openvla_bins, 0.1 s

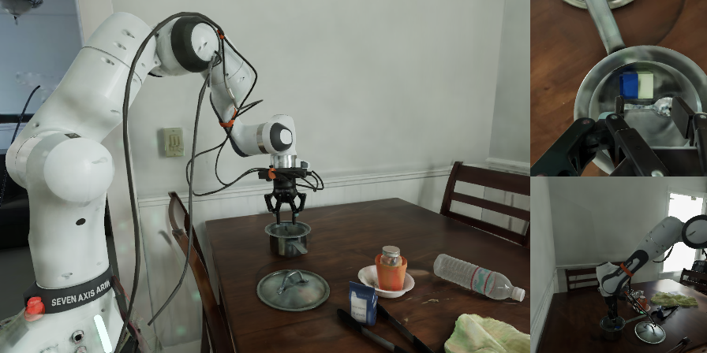R 70 149 1037, 4 100 -1, -96 4 29, 49. Camera 482, -4 -98 -21

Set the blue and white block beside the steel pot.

128 128 128 128 128 128 142
